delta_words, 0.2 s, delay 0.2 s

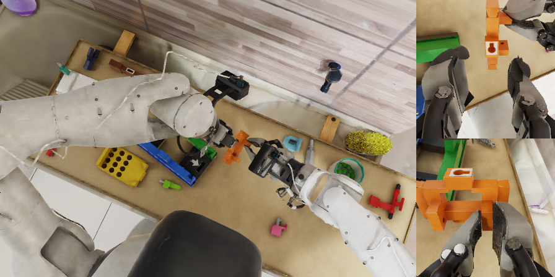R 100 912 179, -74 35 57, 54 -20 82, 10. L 40 850 182, 38 92 -3, 74 -32 -59, 36. Camera 1060, 0 98 21, 100 0 0

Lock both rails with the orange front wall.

R right 1 up 3 away 5 tipaway 1 tipleft 1 close 10 L right 7 down 4 near 1 tipaway 0 close 1
